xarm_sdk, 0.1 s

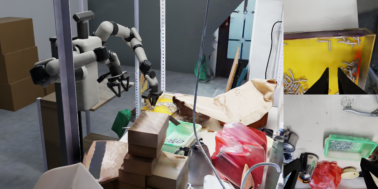R 305 -197 286, 31 -1 -95, 1 100 -1, 90. L 329 226 64, -1 1 -100, -97 22 1, 13. Camera 913 -1593 828, -32 88 -34, 94 34 0
right.set_servo_cartesian([305.0, -196.9, 286.3, -179.6, 18.1, 179.5])
right.set_gripper_position(847)
left.set_servo_cartesian([328.7, 225.8, 63.7, 179.3, 0.2, -102.9])
left.set_gripper_position(122)

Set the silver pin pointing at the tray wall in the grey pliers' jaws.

right.set_gripper_position(843)
left.set_servo_cartesian([332.6, 223.3, 58.7, 179.9, -0.1, -103.7])
left.set_gripper_position(131)
